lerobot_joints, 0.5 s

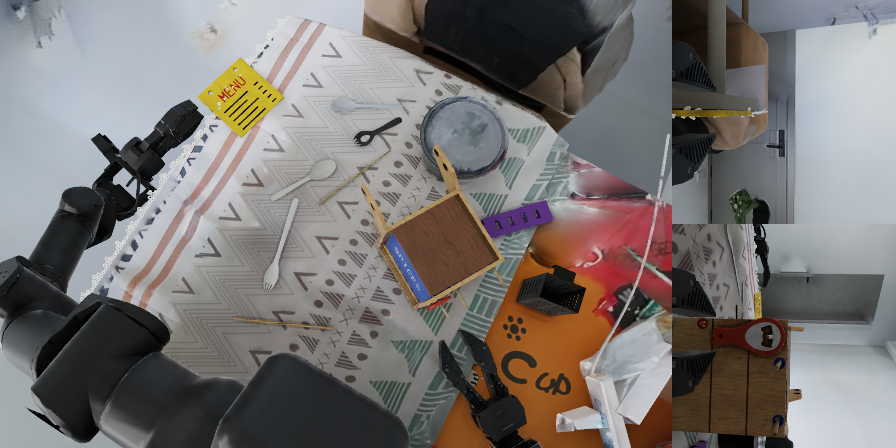R joints -35 -69 114 -86 -25 -75 -16, 263 -170 75, 52 85 -1, 85 -52 2, 33. L joints 14 45 5 -57 118 34 -46, 427 518 3, 97 -24 0, 0 0 100, 41. Camera 164 18 1035, 19 11 -98, 49 -87 0
{"right_j1.pos": -34.7, "right_j2.pos": -68.8, "right_j3.pos": 114.3, "right_j4.pos": -86.2, "right_j5.pos": -25.1, "right_j6.pos": -75.0, "right_j7.pos": -15.9, "right_grip.pos": 31, "left_j1.pos": 14.2, "left_j2.pos": 44.9, "left_j3.pos": 5.5, "left_j4.pos": -57.0, "left_j5.pos": 118.5, "left_j6.pos": 33.5, "left_j7.pos": -46.5, "left_grip.pos": 38}

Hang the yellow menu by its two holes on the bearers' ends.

{"right_j1.pos": -34.7, "right_j2.pos": -68.8, "right_j3.pos": 114.3, "right_j4.pos": -86.2, "right_j5.pos": -25.1, "right_j6.pos": -75.0, "right_j7.pos": -15.9, "right_grip.pos": 32, "left_j1.pos": 8.2, "left_j2.pos": 43.8, "left_j3.pos": 3.1, "left_j4.pos": -55.2, "left_j5.pos": 117.8, "left_j6.pos": 33.1, "left_j7.pos": -43.9, "left_grip.pos": 33}
